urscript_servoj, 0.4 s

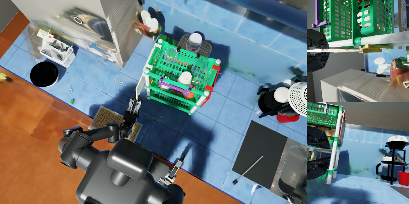R joints 52 -17 23 -110 -101 -35 52, 220 -239 148, 98 -10 14, 13 -13 -98, 20. L joints 2 34 -46 -94 163 42 -71, 397 163 295, 82 8 57, -10 100 0, 6. Camera 124 -81 1435, 24 12 -96, 46 -89 0
servoj([0.9159, -0.3035, 0.4013, -1.9112, -1.7644, -0.6195, 0.9133]) # right
rq_move(200) # right
servoj([0.0313, 0.5918, -0.7995, -1.6435, 2.8429, 0.7329, -1.2335]) # left
rq_move(238) # left

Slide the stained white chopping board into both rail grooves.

rq_move(197) # right
servoj([-0.0713, 0.5371, -0.7807, -1.5242, 2.9249, 0.7713, -1.1531]) # left
rq_move(255) # left
